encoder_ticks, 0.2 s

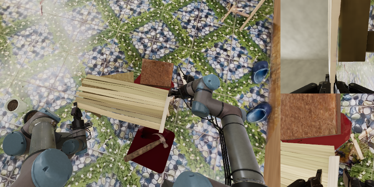R joints 93 -61 96 -119 -68 -190, 583 -184 65, -13 37 -92, 19 -90 -39, 44. L joints -17 -45 152 -107 -53 -269, 288 390 2, 80 60 0, -1 0 -100, 7. Camera 286 -87 959, 25 11 -96, 40 -92 0
3107,1357,3143,694,1272,-108,44,1860,1535,3773,833,1446,-1010,7

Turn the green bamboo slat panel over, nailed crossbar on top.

3148,1336,3164,648,1188,-41,44,1860,1535,3773,833,1446,-1010,0
